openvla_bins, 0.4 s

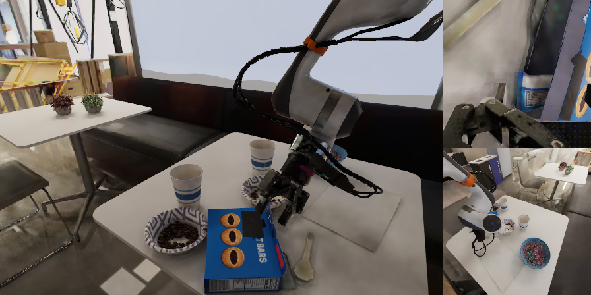R 115 172 588, -52 86 -5, -71 -46 -53, 87. Camera 444, -1 -91 -42

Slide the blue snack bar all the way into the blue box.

128 128 128 128 128 129 255
